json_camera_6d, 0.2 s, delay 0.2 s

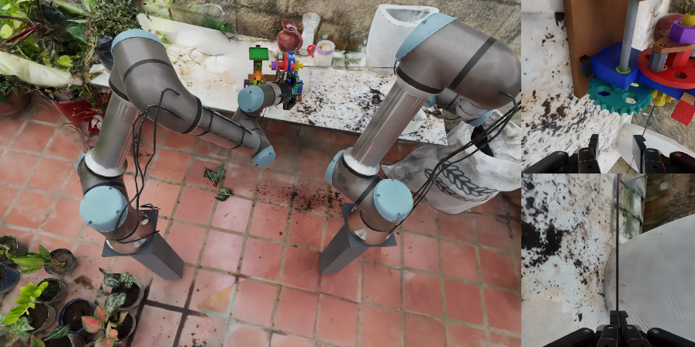R 614 -437 1216, -7 -28 96, 1 -96 -28, 3. L 145 -328 1133, 59 -33 74, -3 -92 -38, 40. Camera 944, 2 -50 -87
{"right": {"position": [0.614, -0.437, 1.216], "rotation": [-0.998, 0.005, -0.070, 0.014, -0.960, -0.281], "gripper": 0.003}, "left": {"position": [0.145, -0.328, 1.133], "rotation": [-0.805, -0.202, 0.558, -0.033, -0.924, -0.381], "gripper": 0.040}}

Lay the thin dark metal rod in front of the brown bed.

{"right": {"position": [0.590, -0.436, 1.214], "rotation": [-0.997, 0.004, -0.072, 0.016, -0.960, -0.281], "gripper": 0.000}, "left": {"position": [0.145, -0.328, 1.133], "rotation": [-0.806, -0.202, 0.557, -0.033, -0.923, -0.382], "gripper": 0.040}}
